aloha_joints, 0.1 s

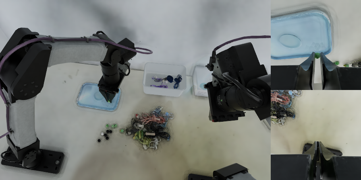R joints 27 57 65 -74 5 11, 162 -235 201, 39 11 -91, 26 -97 0, 4. L joints -36 115 81 -56 0 -24, 263 101 34, 0 1 -100, -21 -98 -1, 10. Camera -107 -58 715, 53 8 -85, 16 -99 0
[-0.632, 2.008, 1.416, -0.983, -0.005, -0.420, 0.12, 0.475, 0.997, 1.129, -1.287, 0.085, 0.192, 0.04]

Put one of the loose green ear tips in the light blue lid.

[-0.628, 2.031, 1.393, -0.941, -0.004, -0.415, 0.00, 0.475, 0.997, 1.129, -1.287, 0.085, 0.192, 0.00]
